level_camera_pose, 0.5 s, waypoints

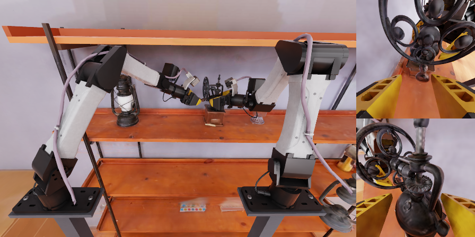R 194 269 706, -78 14 61, 62 -2 79, 93. L 98 278 713, 88 42 21, 24 -1 -97, 54. Camera 412, 1 48 88, 100 -1 0
R549567426422514561562498579093 L524570428588542521524499403054

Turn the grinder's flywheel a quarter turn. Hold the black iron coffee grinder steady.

R549570427423515562562501578094 L526570428588542522525499403053
